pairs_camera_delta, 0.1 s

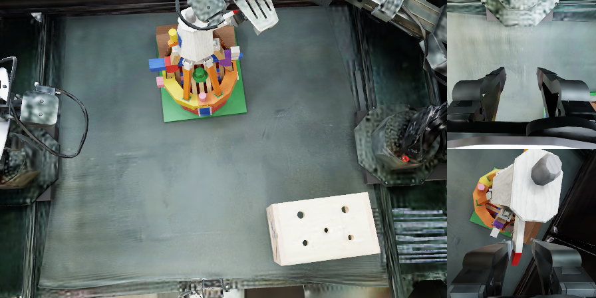R 10 -261 699, -33 10 94, -52 -85 -9, 24. L -366 -31 650, 0 22 97, -6 -97 22, 38. Camera 901, 0 -23 -97

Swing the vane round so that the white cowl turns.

R: position x=-10 y=-14 z=+7 rotation rx=+3.1 ry=-0.9 rz=-9.5 grip=+1 | L: position x=+0 y=+0 z=+0 rotation rx=+0.0 ry=+0.1 rz=+0.0 grip=+1
